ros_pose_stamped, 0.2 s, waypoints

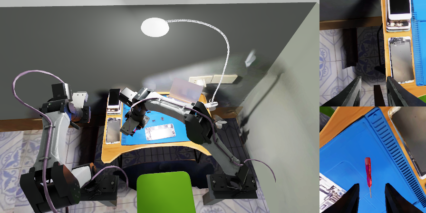R 262 140 62, -4 23 -97, 50 84 18, 30. L 252 350 177, 45 -3 -89, -1 -100 2, 30. Camera -179 45 891, 56 -3 -83, -2 -100 3
right_pose: {position: {x: 0.2617, y: 0.1395, z: 0.0624}, orientation: {x: -0.257, y: -0.959, z: -0.109, w: 0.050}}
right_gripper: {position: 0.0297}
left_pose: {position: {x: 0.2524, y: 0.3501, z: 0.1767}, orientation: {x: 0.972, y: -0.001, z: 0.233, w: 0.013}}
left_gripper: {position: 0.0297}

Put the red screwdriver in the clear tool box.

right_pose: {position: {x: 0.2578, y: 0.1455, z: 0.0434}, orientation: {x: -0.223, y: -0.966, z: -0.115, w: 0.060}}
right_gripper: {position: 0.0304}
left_pose: {position: {x: 0.2524, y: 0.3500, z: 0.1768}, orientation: {x: 0.972, y: -0.002, z: 0.233, w: 0.013}}
left_gripper: {position: 0.0301}
